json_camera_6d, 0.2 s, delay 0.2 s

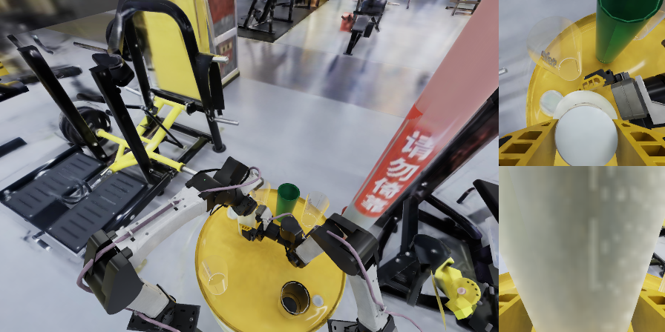R -8 202 824, -86 -34 39, 52 -62 59, 71. L -10 119 732, 39 27 88, 67 57 -47, 43. Camera 844, 1 -68 -73
{"right": {"position": [-0.008, 0.202, 0.824], "rotation": [-0.038, -0.710, -0.703, 0.517, -0.616, 0.595], "gripper": 0.071}, "left": {"position": [-0.010, 0.119, 0.732], "rotation": [0.628, -0.777, -0.043, 0.672, 0.569, -0.473], "gripper": 0.043}}

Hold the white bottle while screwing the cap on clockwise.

{"right": {"position": [-0.003, 0.226, 0.841], "rotation": [-0.097, -0.750, -0.654, 0.522, -0.598, 0.608], "gripper": 0.060}, "left": {"position": [-0.011, 0.142, 0.739], "rotation": [0.830, -0.507, -0.233, 0.250, 0.711, -0.658], "gripper": 0.033}}
